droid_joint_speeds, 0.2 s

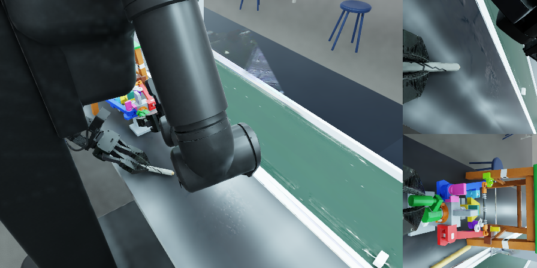R joints -6 -29 73 -101 1 11 21, 112 161 96, -5 86 -51, 100 6 0, 17. L joints 37 29 -42 -77 -13 -29 14, 41 26 16, 59 -62 -52, -74 -67 -5, 16. Camera -169 -601 717, 42 62 -66, 83 -56 0

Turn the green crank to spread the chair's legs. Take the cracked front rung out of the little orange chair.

[0.00, 0.00, 0.00, 0.00, 0.00, 0.00, 0.00, 1.00, 0.00, 0.00, 0.00, -0.01, 0.00, 0.01, 0.00, 0.71]
